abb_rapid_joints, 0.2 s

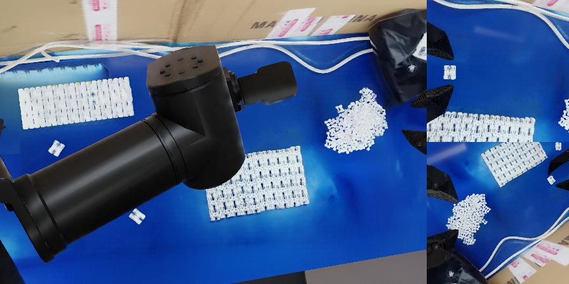R joints 28 -57 3 -134 -4 56 42, 266 -285 141, 18 29 -94, 86 -51 0, 44. L joints -33 23 -75 -97 1 65 -33, 317 6 17, 4 -26 -97, -99 -14 0, 39. Camera 184 179 851, 11 -20 -97, -14 -97 19
T_ROB_R: MoveAbsJ [28.2,-56.5,2.9,-134.2,-4.1,56.0,41.6], vmax, fine, tool0;
T_ROB_R: g_MoveTo 43.6;
T_ROB_L: MoveAbsJ [-33.0,23.4,-74.6,-96.6,1.4,64.8,-32.5], vmax, fine, tool0;
T_ROB_L: g_MoveTo 38.8;

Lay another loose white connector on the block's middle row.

T_ROB_R: g_MoveTo 45.0;
T_ROB_L: MoveAbsJ [-32.9,23.3,-74.6,-96.4,1.4,64.7,-32.5], vmax, fine, tool0;
T_ROB_L: g_MoveTo 12.3;
